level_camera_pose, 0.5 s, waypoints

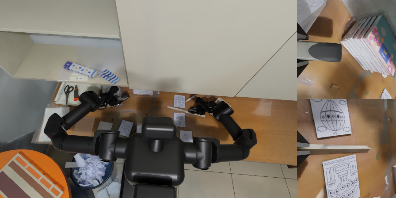R 377 1179 579, -62 76 18, 27 0 96, 6. L -205 1095 632, 49 75 44, 64 3 -77, 35. Camera 1209, 2 86 51, 100 -2 0
R594795395438576518527500596006 L449774408549575544564503423035

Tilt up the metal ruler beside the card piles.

R595795395438576518528500596000 L448774408549575544564503423000
